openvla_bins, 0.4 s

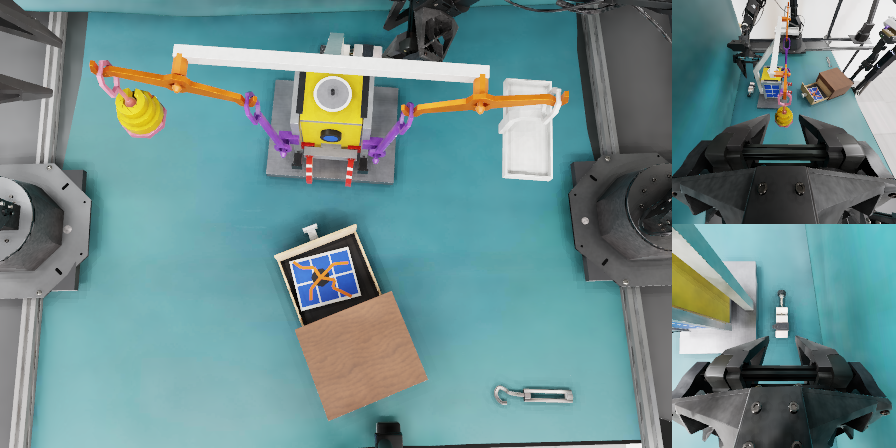R 83 -287 784, -58 10 81, 9 -98 19, 45. L -297 -161 510, 86 14 49, -4 98 -21, 49. Camera 778, 0 -20 -98

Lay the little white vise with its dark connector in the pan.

124 130 145 128 128 128 184 128 128 128 128 128 128 202
